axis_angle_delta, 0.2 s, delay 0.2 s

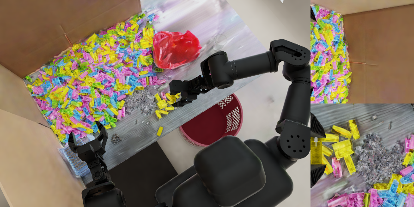R 405 -96 53, 21 45 -87, 90 -44 -1, 44. L 471 297 252, 94 -14 -30, -14 -99 2, 94. Camera 147 167 1326, 22 -14 -97, -54 -84 -1

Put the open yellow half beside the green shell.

right position: 0.6 -5.1 0.2; rotation: -0.01 -0.04 1.00 8.6; gripper: 3.3
left position: 0.0 0.0 0.0; rotation: 0.83 0.33 0.45 0.1
